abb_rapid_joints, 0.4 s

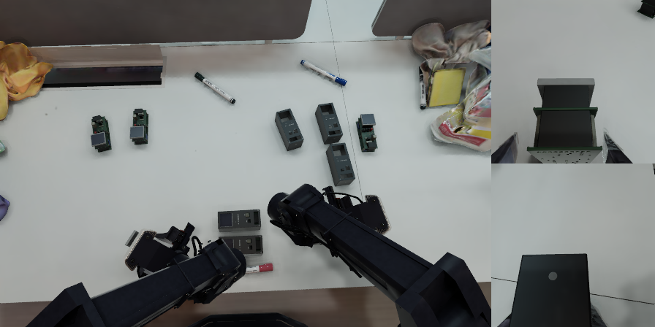R joints 36 113 73 -79 49 130, 287 -261 72, 15 -81 -57, -98 -18 -1, 39. L joints -54 113 66 -79 -54 -134, 249 198 60, 43 75 -50, 87 -49 0, 58. Camera 158 -3 756, 38 -2 -93, -3 -100 1
T_ROB_R: MoveAbsJ [35.8,112.6,72.7,-79.3,49.1,129.7], vmax, fine, tool0;
T_ROB_R: g_MoveTo 39.3;
T_ROB_L: MoveAbsJ [-53.6,113.3,65.8,-78.6,-54.5,-134.3], vmax, fine, tool0;
T_ROB_L: g_MoveTo 57.6;

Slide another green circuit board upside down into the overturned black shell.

T_ROB_R: MoveAbsJ [33.3,111.9,89.1,-86.7,34.2,128.5], vmax, fine, tool0;
T_ROB_R: g_MoveTo 0.0;
T_ROB_L: g_MoveTo 57.9;
